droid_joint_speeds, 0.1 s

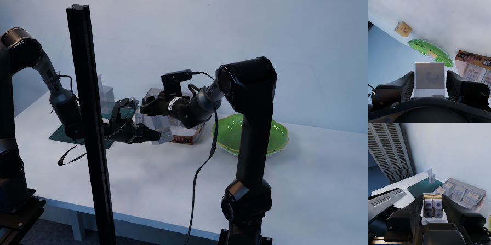R joints 43 89 -38 -7 -34 7, 306 18 210, 63 72 -28, 74 -67 -7, 42. L joints -41 99 -22 14 -54 -36, 258 8 121, 54 -76 -37, 58 65 -49, 46. Camera -732 -358 803, 82 23 -52, 26 -96 0

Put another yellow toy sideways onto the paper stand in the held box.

[-0.03, 0.06, 0.01, -0.05, -0.05, 0.03, 0.68, 0.00, 0.00, 0.00, 0.00, 0.00, 0.00, 0.63]
